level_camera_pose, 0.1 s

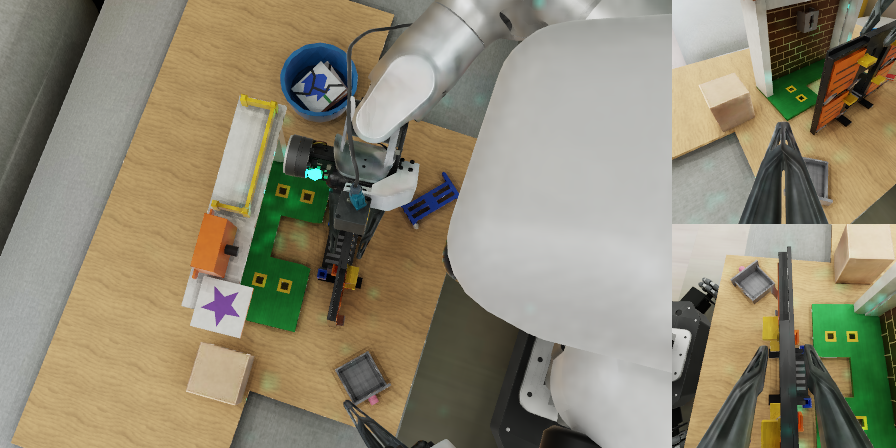R 12 801 127, -17 67 -72, -97 -1 22, 25. L 20 810 -46, -64 25 73, 75 0 66, 0. Camera 955, 0 98 18, 100 0 0
R503700282483567428403499522025 L505702238436525573575500566000

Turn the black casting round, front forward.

R503701281483567428403500523026
